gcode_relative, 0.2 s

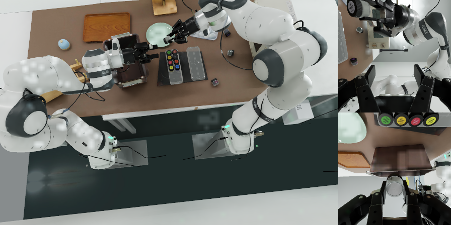R 465 -54 190, -8 85 -52, -100 -8 3, 33. L 349 19 256, 9 -100 0, 0 0 100, 71. Camera -209 7 1086, 28 -2 -96, -10 -99 -1

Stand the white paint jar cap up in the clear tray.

T1 G91 G1 X-17.1 Y-5.4 Z7.2 A4.7 B0.2 C0.0 S0.3
T2 G91 G1 X0.5 Y-6.9 Z-0.1 A-0.4 B0.0 C0.0 S71.4
